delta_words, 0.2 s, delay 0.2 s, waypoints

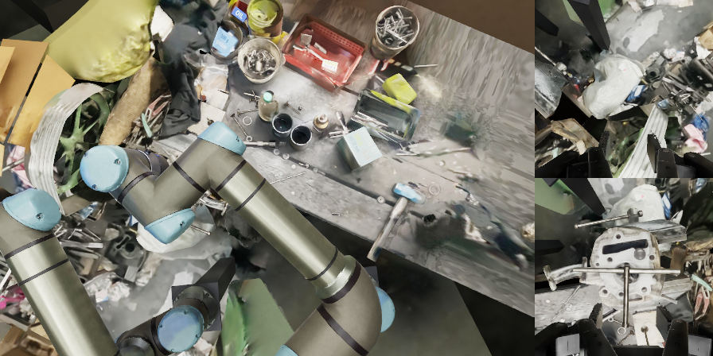R -238 859 98, 7 99 10, -83 0 56, 61. L -572 842 15, 0 100 0, -94 0 -34, 44. Camera 1229, 0 100 9, 100 0 0

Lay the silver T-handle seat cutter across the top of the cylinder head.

R up 6 tipaway 0 open 1 L right 0 tipaway 0 open 1
